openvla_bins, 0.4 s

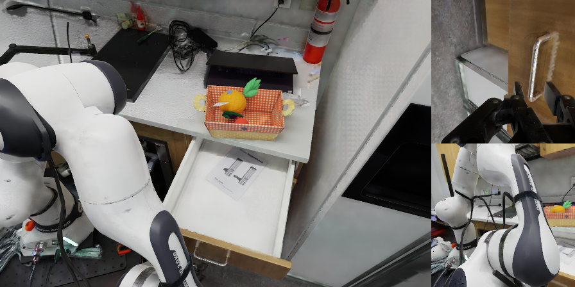R -39 368 816, 40 -5 92, 21 -97 -14, 32. Camera 985, 0 -61 -79

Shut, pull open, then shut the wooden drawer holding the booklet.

141 121 155 154 134 123 93
